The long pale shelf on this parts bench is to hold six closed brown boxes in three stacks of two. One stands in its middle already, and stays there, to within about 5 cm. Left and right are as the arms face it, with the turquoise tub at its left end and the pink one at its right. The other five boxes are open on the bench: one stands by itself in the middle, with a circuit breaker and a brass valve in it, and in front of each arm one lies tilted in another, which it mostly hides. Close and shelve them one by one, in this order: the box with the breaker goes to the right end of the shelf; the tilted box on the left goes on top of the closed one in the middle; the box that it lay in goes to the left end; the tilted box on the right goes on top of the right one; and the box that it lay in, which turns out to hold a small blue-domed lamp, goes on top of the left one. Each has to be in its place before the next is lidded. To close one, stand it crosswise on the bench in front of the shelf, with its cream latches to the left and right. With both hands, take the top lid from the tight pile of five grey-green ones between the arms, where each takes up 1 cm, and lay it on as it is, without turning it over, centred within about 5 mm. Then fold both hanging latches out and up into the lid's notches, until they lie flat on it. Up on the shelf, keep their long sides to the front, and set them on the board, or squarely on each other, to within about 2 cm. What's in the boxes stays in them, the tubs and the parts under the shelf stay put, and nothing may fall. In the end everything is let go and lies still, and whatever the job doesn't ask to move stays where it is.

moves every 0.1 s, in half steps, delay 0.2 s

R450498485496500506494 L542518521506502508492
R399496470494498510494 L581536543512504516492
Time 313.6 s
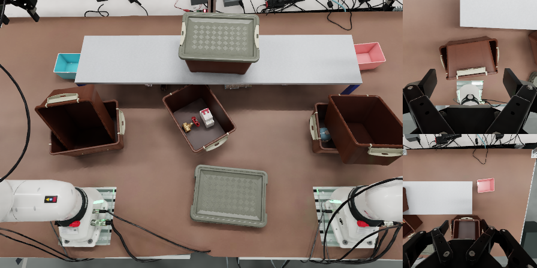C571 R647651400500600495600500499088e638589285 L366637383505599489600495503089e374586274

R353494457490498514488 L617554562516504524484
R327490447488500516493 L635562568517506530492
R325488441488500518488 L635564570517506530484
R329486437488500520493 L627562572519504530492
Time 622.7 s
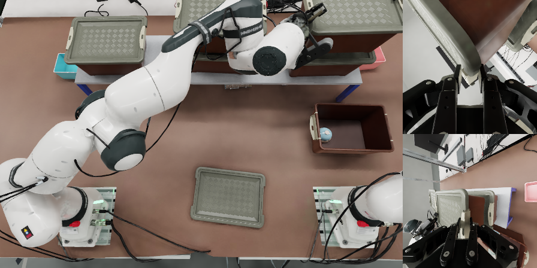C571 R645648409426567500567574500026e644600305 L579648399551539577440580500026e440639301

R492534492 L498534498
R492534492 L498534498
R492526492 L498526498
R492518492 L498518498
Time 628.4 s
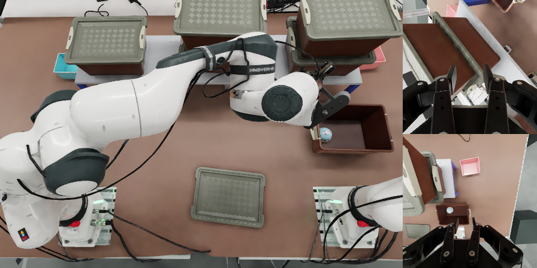C571 R676651370502599485600497495039e648587266 L579660347551567554441573466040e429612285

R406578390502492488500 L310576509481464538500
R390580402504492494500 L304570510479460536500
R384584412508494498500 L304566510477456534500
R377588424510494500500 L302554508473452528500
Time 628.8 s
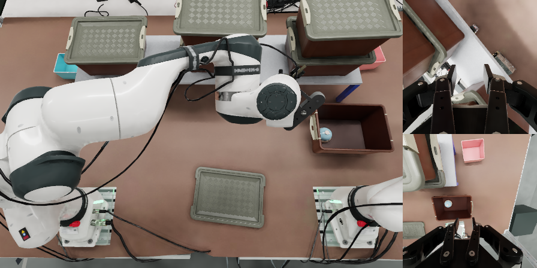C571 R662661353510598481599489496039e652588248 L556670349529578555436559451040e422604282

R367592432512494504500 L304542504472448523500
R357596443516496506500 L304528498466442515500
R353598451518496508500 L304516492462436511500
R357600459520496508500 L306500486458428505500
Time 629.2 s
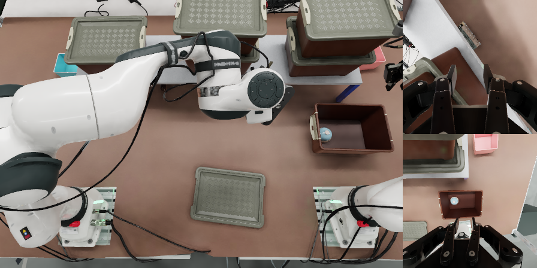C571 R641674342510598484599489496039e653591237 L525678352501588548446541427040e413597280

R363602465520496508500 L306486482454422499500
R379602470520496508500 L310476477452418493500
R392602472518496506500 L312472475452416491500
R418602477514496506500 L315470471450414489500
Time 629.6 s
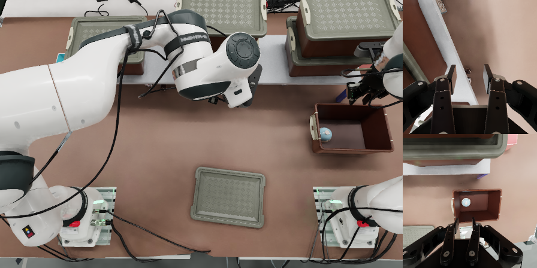C571 R619689338508599493599491494039e654592234 L497676352485595525479522405040e403592277

R438602481510496506500 L317472469450414489500
R464606487506496504500 L323472467450414489500
R480610494502496504500 L327472467450414487500
R488580496 L333470465450414487500
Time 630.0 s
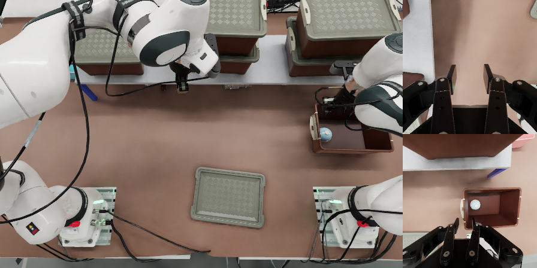C571 R610702336506600499600494493039e653591235 L472672351483598499518502402040e393589275

R494550498 L335468465450414485500
R496522500 L339466465450414485500
R496506502 L343464465452414483500
R496500502502494502500 L347464467452414483500
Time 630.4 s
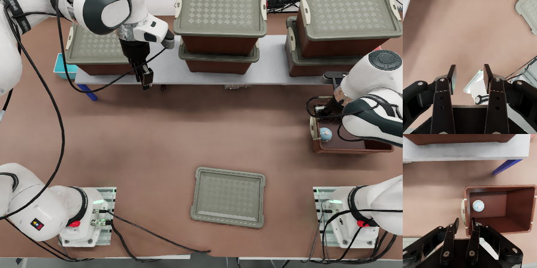C571 R608714335506600499600494493039e650589241 L444667349493595470559479422040e382586271

R496500502502494502500 L351462467452414483500
L352460471452414483500
L356458475454412481500
L410468480468438483500
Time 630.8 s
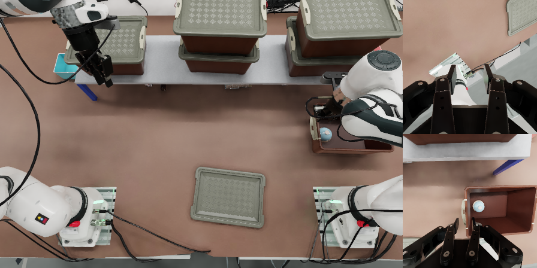C571 R608714335506600499600494493039e650589242 L416662346515586451585463463040e374586268

R498502496 L464478485482464486500e492500490
R498502496 L510486488492486490500e504500494
R500502496 L532488491496496494500
L534490493496500494500
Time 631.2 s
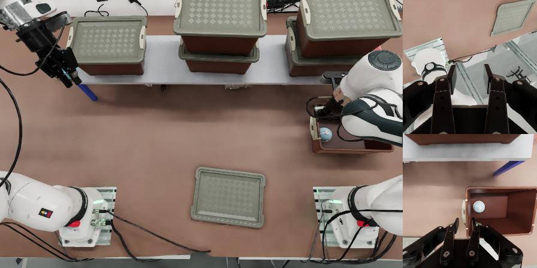C571 R608714336505600499600495495039e650589242 L397659345536577447590456497040e370586266

L526490494496498492500
L514492498498498492500
L502496500498498494500
hold
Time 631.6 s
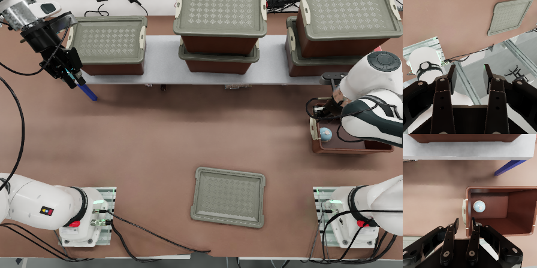C571 R608714335505600499600495496039e650589242 L401658343537575446589455498040e371586266

hold
hold
hold
hold
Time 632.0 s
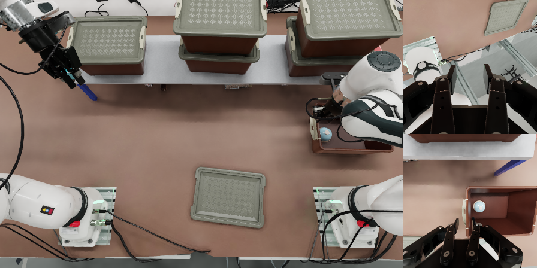C571 R608714335505600499600495496039e650589242 L401658343539574446588453500040e371586266

hold
hold
hold
hold
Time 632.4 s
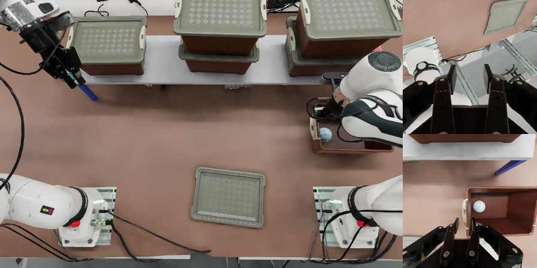C571 R608714335505600499600495496039e650589241 L401658343539574445588453499040e371586266

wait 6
R502522500
R504544500
R504566500
R506580500
R508580502
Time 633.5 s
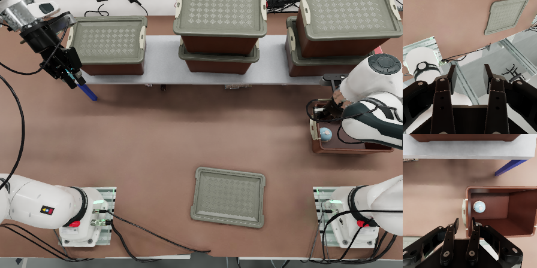C571 R608716335504600501600496496039e650589242 L401658343539574445588453499040e371586266

R508576506
R508560510
R508548510
R508534510
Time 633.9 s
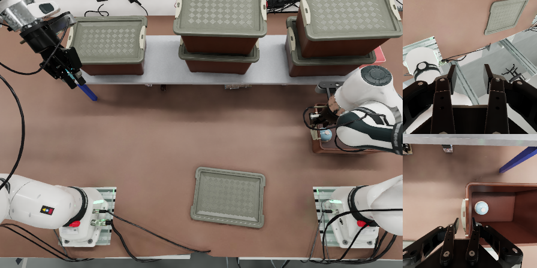C571 R608726333504600501600496497039e647587248 L401658343539574445588453499040e371586266

R508526510
R508518510
R508514510
R508512510
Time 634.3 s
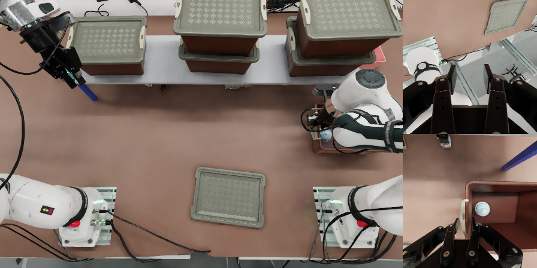C571 R608730334504600500600496497039e645586253 L401658343539574445588453499040e371586266

R508512510
R506510508498502498460
R504508506498502498460
R500504506500502498461
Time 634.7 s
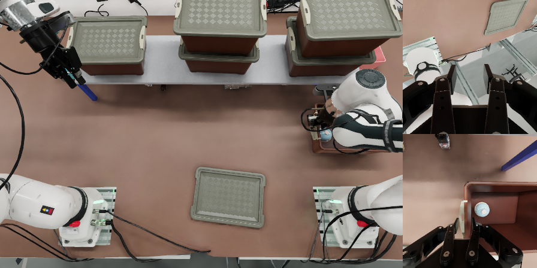C571 R609731334504600500600496496039e644586254 L401658343539574445588453499040e371586266

R498500506500500498477
R498498504500500498488
R498498502500500500488
R498498502500500500488
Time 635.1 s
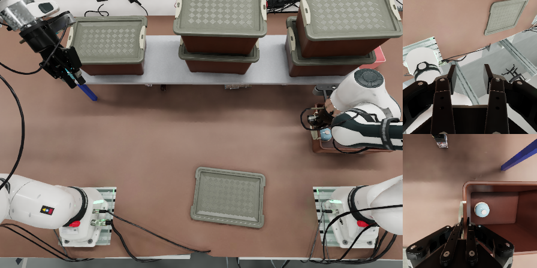C571 R609732335505600499600495496012e643586256 L401658344539574445588453499040e371586266

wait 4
R500484500
R500470500
R478462498
R456454497
R424452493
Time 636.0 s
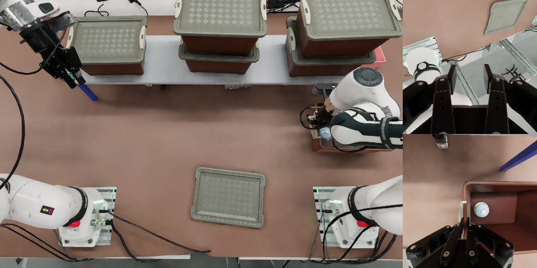C571 R609731335506600499600494496012e642586256 L401658344539574445588453499040e371586266

R398452488
R376458484500500504490
R366464482
R358474483
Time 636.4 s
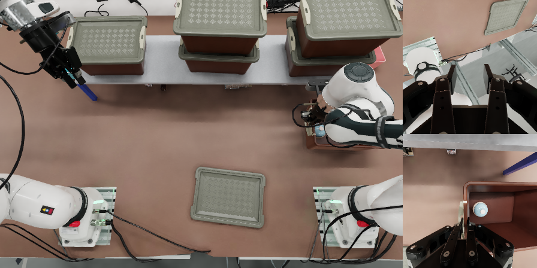C571 R600726337507600501600493496012e641586256 L401658344539574445588453499040e371586266

R352484485494500504490
R344494489492500502490
R338500491492500502490
R332502493492502502490
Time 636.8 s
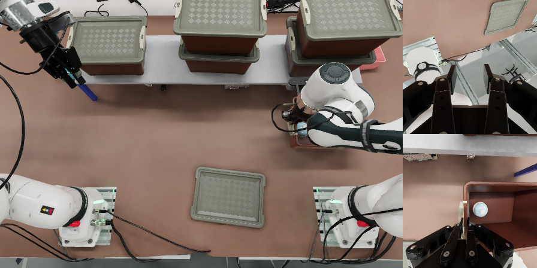C571 R580722336506600503600494497012e637586259 L401658344539574445588453499040e371586266

R332504493492502502490
R332502491490502502490
R334500493492502500490
R336498495492502500490
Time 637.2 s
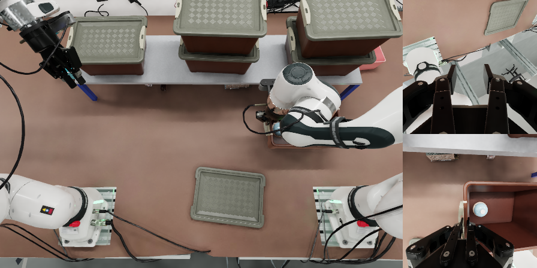C571 R556722336505600503600495498012e626587269 L401658344539574445588453499040e371586266

R338498497
R340498499
R342498501
R342498503
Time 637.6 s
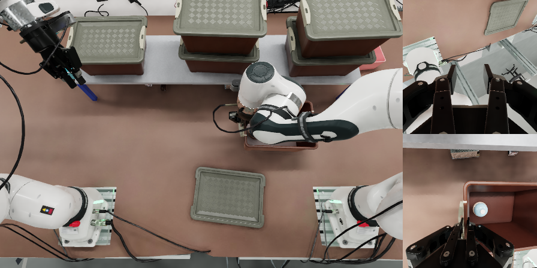C571 R532722335504600500600496498012e614591280 L401658344539574445588453499040e371586266

R342498505
R340498507
R340498507
R340500507
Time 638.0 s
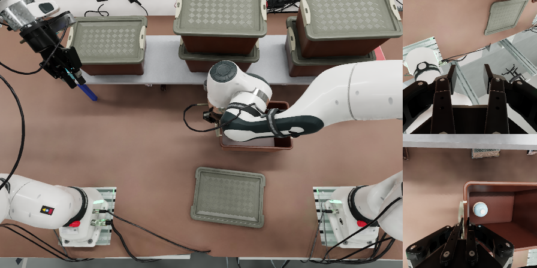C571 R508722335503600500600497498012e601599288 L401658344539574445588453499040e371586266

R340500507
R346504509
R352506509
R374510510502498496490
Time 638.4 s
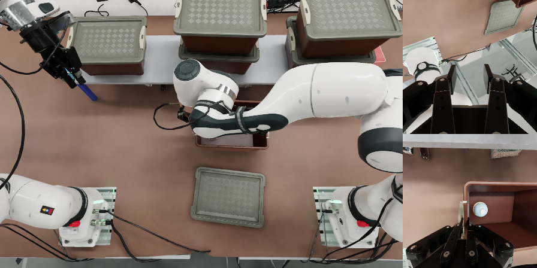C571 R485722336503600499600497497012e587612294 L401658344539574445588453499040e371586266

R392512508504498496490
R428516505504498496490
R458516499504498496490
R480508496504498496490
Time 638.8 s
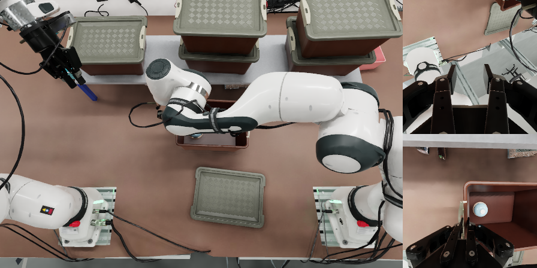C571 R468724337503600498600496497012e575627296 L401658344539574445588453499040e371586266

R494496492504498494490
R498488490504496494490
R500488488504496494490
R500490488504496496490
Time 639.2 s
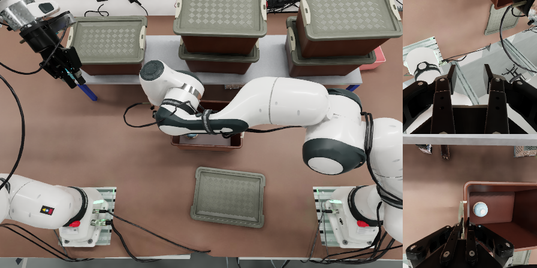C571 R464727339503600498600496497012e571634297 L401658344539574445588453499040e371586266

R500492486504496496490
R498492488504496496490
R500492490
R502494496
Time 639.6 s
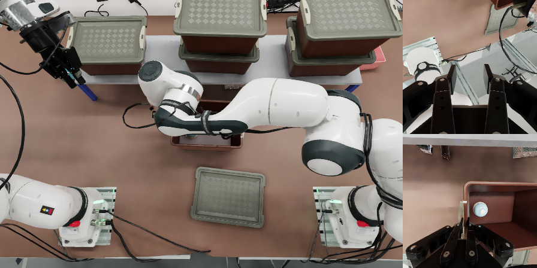C571 R464727338504600499600496497012e571635296 L401658344539574445588453499040e371586266

R504496502
R504498506
R504500504
hold
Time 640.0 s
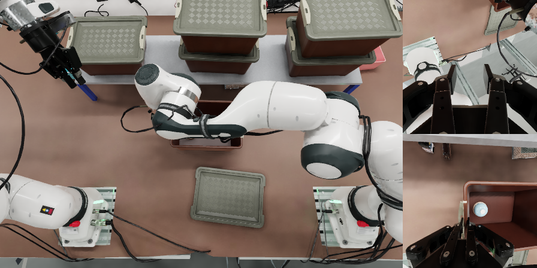C571 R464726337506600500600494498012e570635295 L401658344539574445588453499040e371586266

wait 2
R502506498
R502514498
R502522498
R502530498
R500536498
R498540500
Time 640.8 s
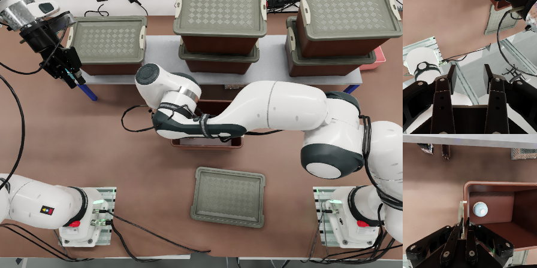C571 R464727337506600500600494498012e570635295 L401658343539574445588453499040e371586266

R496532502
R496524502
R496516502500500502524 L532526481506500506500
R496516502500500504524 L565552459514498510500
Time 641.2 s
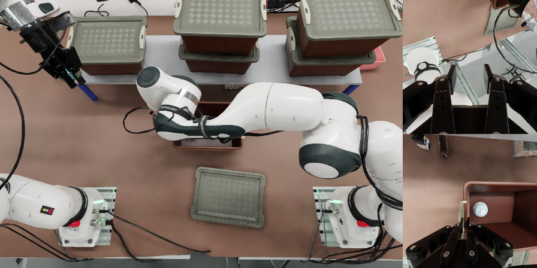C571 R464730337507600500600493498012e570636295 L401658343539574445588453499040e371586266

R494488502500500504524 L595578440520498516500
R494460502500500502515 L611592420522496518500
R504440494 L610594408524494520500
R514428486 L604592406526492518500
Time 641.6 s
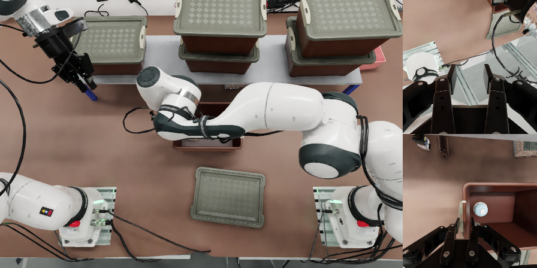C571 R464729337506600500600494498035e570635295 L410664341534578448590457495040e371585263

R547440457498500502500 L600592410528492519495
R579460429498502502500 L598592412528490517495
R618484398 L600592416526490514494
R648496377496506502500 L602590418526490514500
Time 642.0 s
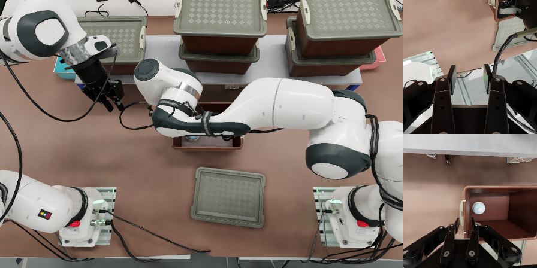C571 R465719337505600502600495498036e573629293 L427678330524586456594468490038e371586252

R668500365494508502500 L599590420524488512500
R679500363494508504500 L599590424524488512500
R680498367496510504495 L597590426524488512500
R678498371496510506495 L597590428524488514500
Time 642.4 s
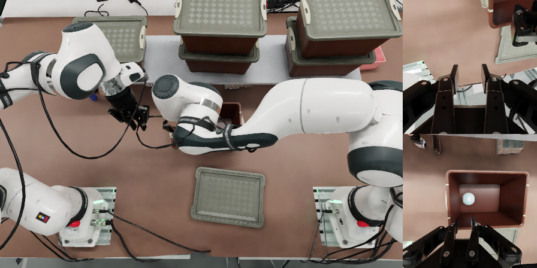C571 R480718322506600503600494498036e585610286 L443691318516593467597479486034e371587246

R672498373498510506494 L597592430522490514500
R668496375498510508500 L599596434520490514500
R660498381498510508500 L593598436518490512495
R654498385498510508500 L585600442518490512495
